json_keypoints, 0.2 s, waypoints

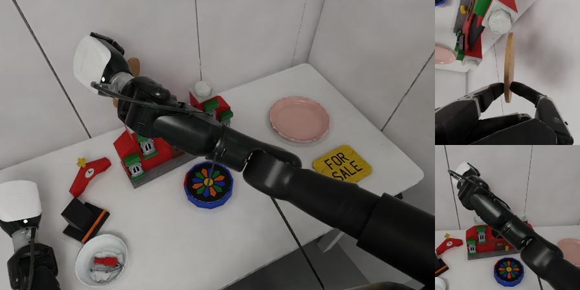R 642 87 348, 54 -49 -69, 76 64 15, 6, tips -6 136 173, -4 163 173, -9 118 108, -35 125 113, -59 129 105. L 630 414 88, 56 37 -74, 82 -32 47, 42, tips 9 117 182, 9 182 180, 12 122 112, 39 125 116, 64 129 106. Camera 92 140 789, 53 -28 -80, -46 -89 0
{"right": {"points": [577.3, 145.1, 430.2, 632.6, 78.5, 346.1, 652.1, 94.8, 349.9], "thumb": [-5.6, 136.0, 173.2], "index": [-4.3, 163.0, 173.3], "middle": [-8.8, 118.3, 108.1], "ring": [-34.5, 125.3, 113.0], "little": [-58.8, 128.8, 105.5]}, "left": {"points": [562.5, 370.2, 176.9, 655.8, 404.4, 102.8, 604.8, 424.5, 73.9], "thumb": [8.8, 117.3, 181.8], "index": [8.6, 182.1, 179.6], "middle": [11.8, 121.5, 112.1], "ring": [39.0, 125.1, 115.5], "little": [64.0, 129.0, 105.7]}}

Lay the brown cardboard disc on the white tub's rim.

{"right": {"points": [557.9, 169.2, 414.3, 628.1, 101.0, 344.1, 641.7, 115.5, 346.5], "thumb": [-5.6, 135.9, 173.3]}, "left": {"points": [544.3, 400.0, 160.7, 636.4, 428.4, 81.4, 578.2, 442.3, 48.3], "thumb": [8.8, 117.5, 181.8], "index": [8.6, 182.0, 179.6]}}
